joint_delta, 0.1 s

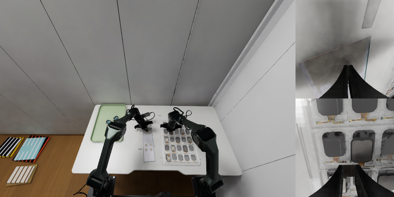R joints 24 125 -85 0 57 27, 369 -134 57, -1 2 -100, -3 -100 -1, 15. L joints -18 144 -105 -35 65 -1, 390 47 17, -25 -47 -85, 6 -88 47, 0. Camera -78 52 977, 65 0 -76, 1 -100 1

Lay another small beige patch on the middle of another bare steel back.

R485501502489499487496 L502511507505494499500
